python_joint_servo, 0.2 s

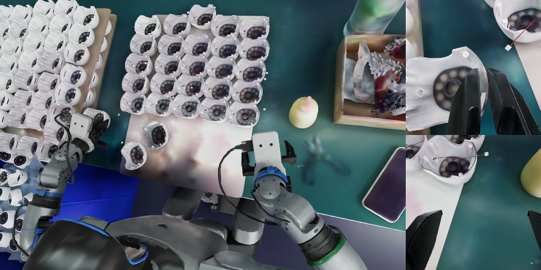R joints -11 -69 10 -46 105 43 -48, 245 -154 80, 66 18 -73, 26 -97 0, 81. L joints 30 70 28 -17 -52 33 -12, 255 324 52, 77 -4 -63, -21 -96 -19, 8. Camera 168 -186 709, 12 29 -95, 17 -95 -27
right.servo_j([-0.187, -1.202, 0.176, -0.804, 1.841, 0.745, -0.844])
right.gripper.move(0.081)
left.servo_j([0.521, 1.216, 0.483, -0.294, -0.901, 0.574, -0.216])
left.gripper.move(0.008)

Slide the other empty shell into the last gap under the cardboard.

left.servo_j([0.532, 1.221, 0.490, -0.289, -0.896, 0.571, -0.218])
left.gripper.move(0.000)
